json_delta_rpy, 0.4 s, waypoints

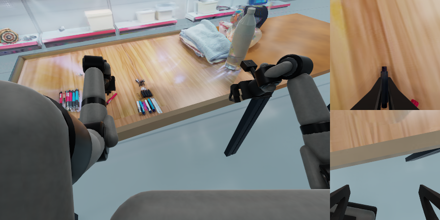R 553 -246 74, 50 9 -86, 18 -98 1, 89. L 668 328 14, 53 7 -84, 13 -99 0, 8. Base. Camera 64 61 504, 70 0 -72, 0 -100 0

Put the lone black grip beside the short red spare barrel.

{"right": {"position": {"x": 0.1, "y": 0.1, "z": 0.2}}, "left": {"position": {"x": 0.5, "y": 0.0, "z": -0.3}, "rotation": {"roll": -0.2, "pitch": -0.2, "yaw": -0.1}, "grip": 0.22}}
